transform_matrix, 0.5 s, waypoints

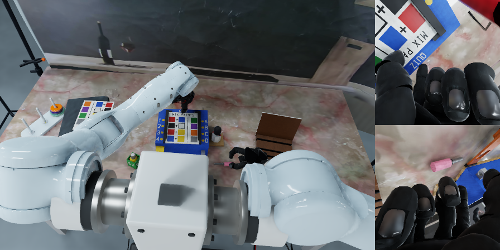R 338 -188 75, -1 86 -52, -96 13 24, 28, tips -31 -121 202, -7 -160 190, -7 -127 124, 12 -123 117, 18 -112 91. L 543 16 130, -26 -2 -97, 96 5 -26, 34, tips -12 126 211, 6 157 201, 4 121 123, 13 120 110, 28 119 94. Camera -191 -32 915, 64 2 -77, 7 -100 3
right matrix: -0.268 -0.963 -0.015 0.338 -0.503 0.127 0.855 -0.188 -0.822 0.236 -0.518 0.075; gripper: 0.028; thumb: -0.031 -0.121 0.202; index: -0.007 -0.160 0.190; middle: -0.007 -0.127 0.124; ring: 0.012 -0.123 0.117; little: 0.018 -0.112 0.091
left matrix: -0.052 0.965 -0.259 0.543 0.999 0.048 -0.021 0.016 -0.008 -0.259 -0.966 0.130; gripper: 0.034; thumb: -0.012 0.126 0.211; index: 0.006 0.157 0.201; middle: 0.004 0.121 0.123; ring: 0.013 0.120 0.110; little: 0.028 0.119 0.094

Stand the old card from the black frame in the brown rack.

right matrix: -0.789 -0.584 0.189 0.324 0.083 0.204 0.975 -0.147 -0.608 0.786 -0.112 0.091; gripper: 0.027; thumb: -0.031 -0.122 0.202; index: -0.006 -0.159 0.189
left matrix: -0.051 0.964 -0.260 0.542 0.999 0.047 -0.020 0.015 -0.007 -0.260 -0.965 0.129; gripper: 0.036; thumb: -0.011 0.127 0.211
